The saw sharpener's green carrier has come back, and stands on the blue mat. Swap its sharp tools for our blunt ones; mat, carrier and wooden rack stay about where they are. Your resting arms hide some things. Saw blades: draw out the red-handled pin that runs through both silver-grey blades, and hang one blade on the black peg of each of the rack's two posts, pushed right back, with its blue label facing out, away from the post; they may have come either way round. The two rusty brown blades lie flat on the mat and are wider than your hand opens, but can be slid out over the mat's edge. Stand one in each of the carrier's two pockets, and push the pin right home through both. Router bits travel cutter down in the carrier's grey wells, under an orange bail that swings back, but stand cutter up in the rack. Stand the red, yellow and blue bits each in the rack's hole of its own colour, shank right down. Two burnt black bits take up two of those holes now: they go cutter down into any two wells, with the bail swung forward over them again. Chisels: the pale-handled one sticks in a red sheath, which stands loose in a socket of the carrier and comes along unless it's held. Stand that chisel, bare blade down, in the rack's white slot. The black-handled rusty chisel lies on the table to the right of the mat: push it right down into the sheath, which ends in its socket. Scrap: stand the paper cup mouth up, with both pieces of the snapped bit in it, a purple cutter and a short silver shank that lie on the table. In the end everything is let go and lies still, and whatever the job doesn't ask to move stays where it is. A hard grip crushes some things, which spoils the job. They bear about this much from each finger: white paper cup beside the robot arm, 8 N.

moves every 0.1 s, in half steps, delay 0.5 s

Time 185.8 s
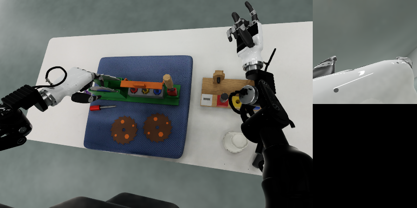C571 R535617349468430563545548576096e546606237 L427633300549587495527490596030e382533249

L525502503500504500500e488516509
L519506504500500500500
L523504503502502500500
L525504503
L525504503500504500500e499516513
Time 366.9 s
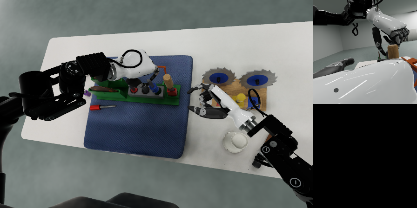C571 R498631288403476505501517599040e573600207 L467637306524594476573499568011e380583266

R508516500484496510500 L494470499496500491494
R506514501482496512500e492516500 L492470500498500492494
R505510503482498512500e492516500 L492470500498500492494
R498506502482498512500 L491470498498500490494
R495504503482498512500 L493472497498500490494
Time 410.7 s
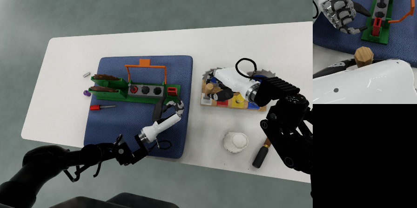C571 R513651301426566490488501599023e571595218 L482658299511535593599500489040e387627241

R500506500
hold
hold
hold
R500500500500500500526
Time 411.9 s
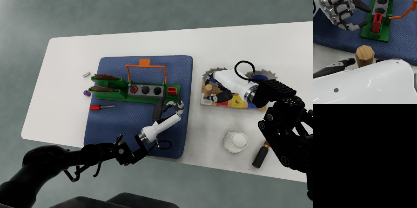C571 R513654301425566490488501599037e570597218 L482658299511535593599500489040e387627241

R543466509506492490500
R530482506510484479500
R521494502511482475500
R521498502511480475500
R520502500509480476500
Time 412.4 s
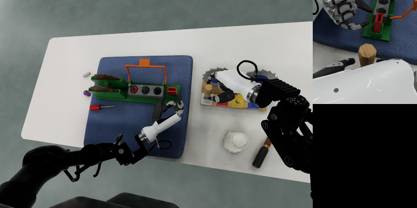C571 R515652301425566489488502599038e571595218 L482658299511535593599500489040e387627241

R523506501509482476500
R522510499511482475500
R520512500511482475500
R510506500505488487500
R504504501504490489500
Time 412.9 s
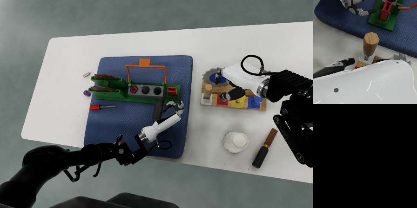C571 R522650301441579485473498596038e573590219 L482658299511535593599500489040e387627241

R508508500507488484500
R504508499505488487500
R500504500502492491500
R500504502504494491500
R502508500506492489500
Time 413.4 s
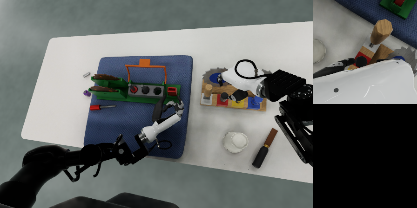C571 R527653301460590484459498591038e573587221 L482658299511535593599500489040e387627241

R500508498505490487500
R500508500504490489500
R497502503503494495500
R497498503
R498496502
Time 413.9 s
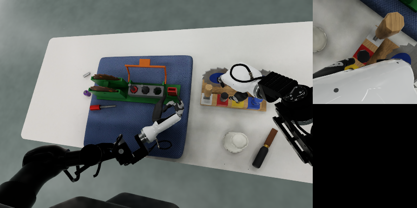C571 R529656300471595485452500588038e572586222 L482658299511535593599500489040e387627241

R498496502
R498496502
hold
hold
hold
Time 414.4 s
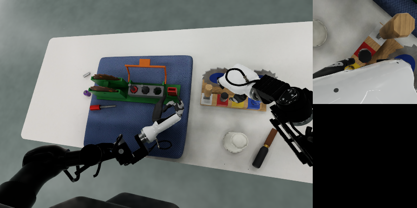C571 R529658300478596486447501585038e572586222 L482658299511535593599500489041e387627241

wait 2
R498512498
R495520497500500498500
R492526493
R497518495
R499516494
R499516496
R497518497
R499518496
R499518494
R499516496
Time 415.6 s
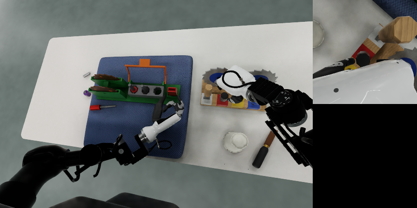C571 R528661300479597486447500585038e571588223 L482658299511535593599500489041e387627241

R499510496498500500460
R502506498498500500460
R502504498498500500480
R502504498500500500480
R502504498500500500480
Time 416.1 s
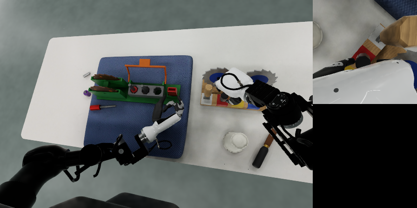C571 R527663300479597486447501585038e571589223 L482658299511535593599500489041e387627241

R502504498
R502504498
R502504498
R502504498
R502504498
R502504498
R502504498
R502504498
R502504498
R502504498
R502492498 L496488499513506505500
R502482498 L493478497525512513500
R502472498 L488474501528512516500
R502470500 L488474501530510516500
R502470502 L488474501530510516500
R502468502 L487476499530510518500
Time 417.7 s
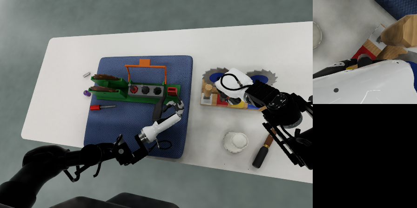C571 R527664299479597486447501585024e571589223 L482658299511533594599501488041e386626242

R500468502 L487474499530510518500
R500468502 L488474501530510518500
R505474493494508511490 L488472501532510518500
R510480488489516523490 L486474501533508520500
R515488484485520526490 L487474499531508520500
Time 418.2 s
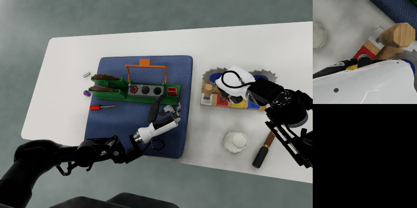C571 R527658299479597486447501585024e572586222 L480652297519509598596519479041e382622246

R517490484485520526490 L487474499531508520500
R513490483485520528490 L487474499533508520500e481478508
R513490483485520528490 L486476501533506520500e481480506
R511490483485520528490 L485482499531506520500
R511490483485520526490 L487480497531506520500
